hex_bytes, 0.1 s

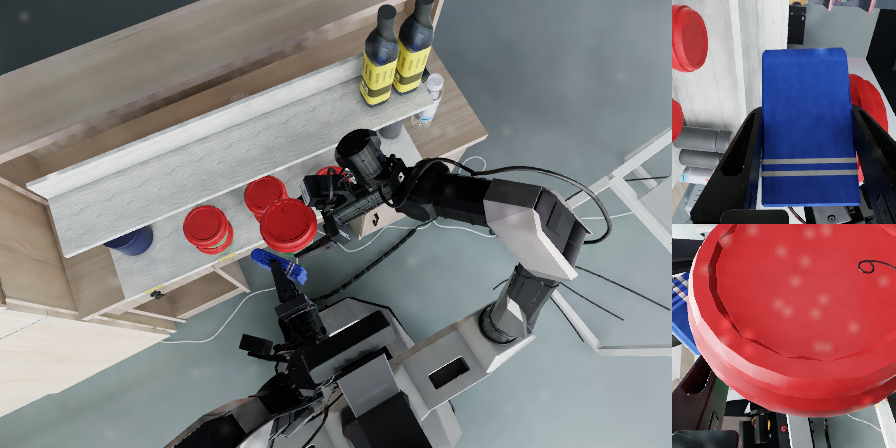R -68 711 198, -85 38 -37, -33 16 93, 75. L -93 714 130, -44 9 89, -11 -99 4, 49. Camera 1117, 0 96 29, 100 0 0

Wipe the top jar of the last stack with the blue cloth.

8008008008008008007487D67FA8237FF80B7F4B22
